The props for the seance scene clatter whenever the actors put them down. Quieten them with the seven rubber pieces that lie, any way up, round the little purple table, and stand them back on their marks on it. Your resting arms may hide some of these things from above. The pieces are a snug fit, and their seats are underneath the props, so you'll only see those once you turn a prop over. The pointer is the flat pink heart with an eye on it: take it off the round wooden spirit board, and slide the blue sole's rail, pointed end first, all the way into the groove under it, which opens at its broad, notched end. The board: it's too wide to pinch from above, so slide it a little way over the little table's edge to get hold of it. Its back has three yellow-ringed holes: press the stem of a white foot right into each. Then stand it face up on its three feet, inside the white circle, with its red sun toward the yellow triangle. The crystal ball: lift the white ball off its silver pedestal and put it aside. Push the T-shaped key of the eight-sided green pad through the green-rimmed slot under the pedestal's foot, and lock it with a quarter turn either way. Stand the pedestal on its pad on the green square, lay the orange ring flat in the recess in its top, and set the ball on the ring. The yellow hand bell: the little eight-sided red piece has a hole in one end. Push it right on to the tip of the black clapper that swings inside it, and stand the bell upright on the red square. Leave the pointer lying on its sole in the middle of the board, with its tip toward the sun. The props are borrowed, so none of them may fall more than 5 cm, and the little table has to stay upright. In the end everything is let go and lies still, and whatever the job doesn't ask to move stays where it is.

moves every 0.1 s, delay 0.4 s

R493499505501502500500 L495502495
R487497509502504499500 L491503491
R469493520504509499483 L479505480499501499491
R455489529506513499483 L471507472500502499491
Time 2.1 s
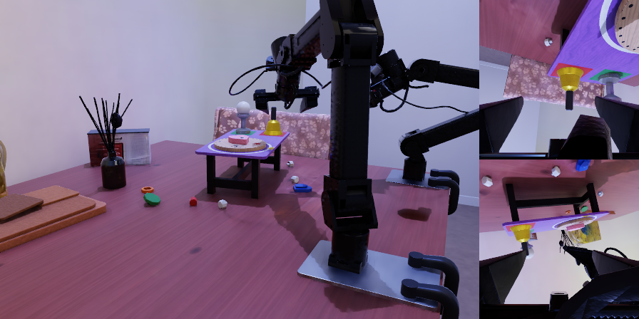C514 R571537534411545488503480402088 L531537529503563577400504501088

R442487535510518497460 L461512461500502499484
R435484537512521496468 L457515456501502499488
R441492532510517497482 L454515454503501499481
R452501525508512499500 L455514454505501500487
R468505515504506500500 L457514454509502501477
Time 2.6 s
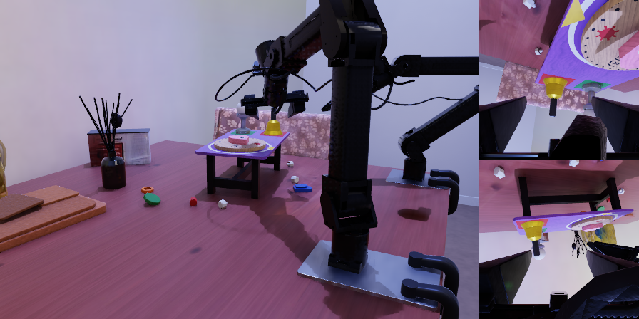C514 R558536542414550501491486401066 L521540519504565576400507499077

R479504509502503502500 L457514454512503503483
R490500504 L456518458512502506487
R495498503 L454522462511500507494
R498499503 L456530469507499507500
R499499502 L459534473504498507500
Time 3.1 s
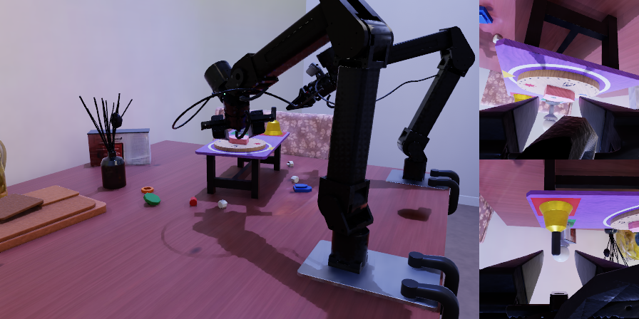C514 R535537552419554523472499404041 L497549495503560580401510496045

R499499502 L471535483502498506500
R499500502 L480533491502499505500
R499500502 L491523499502501504500
L497515502
L500505503
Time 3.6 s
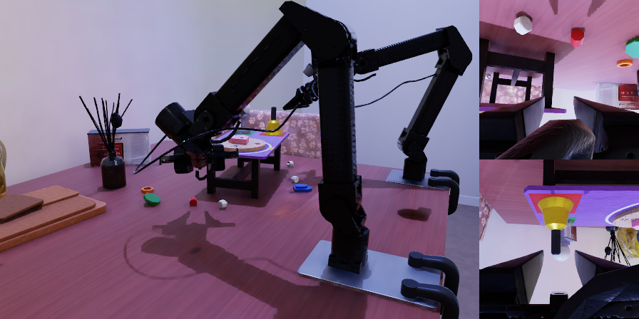C514 R533537553418553524472499404041 L475565478494552585400504491036

L501501502
L502500502
L503500502
L503500502
L503500502
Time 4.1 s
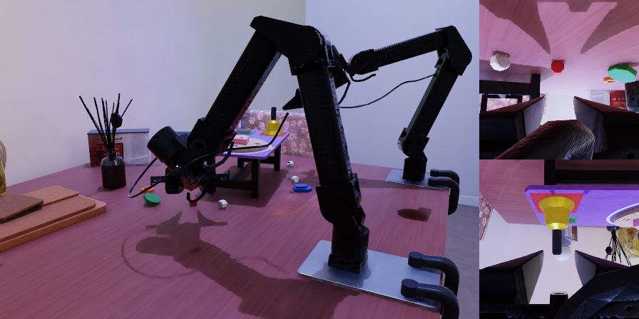C514 R533537553418553524471499404041 L471574477491551586401500490036

L502500501
hold
hold
hold
R495502501 L500505502
